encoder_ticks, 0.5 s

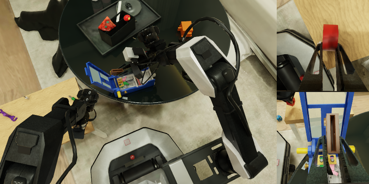R joints 12 143 -90 -2 64 -49, 461 -81 144, 8 94 -34, 100 -8 -1, 14. L joints -36 144 -94 47 20 -103, 342 161 42, 8 36 -93, 92 -38 -7, 18. Camera 157 -33 742, 31 -13 -94, -39 -92 0
2186,3678,1020,2028,2771,1493,14,1639,3682,983,2583,2279,877,18

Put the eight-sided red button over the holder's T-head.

2186,3678,1020,2028,2771,1493,0,1746,3723,761,2778,2009,1267,4
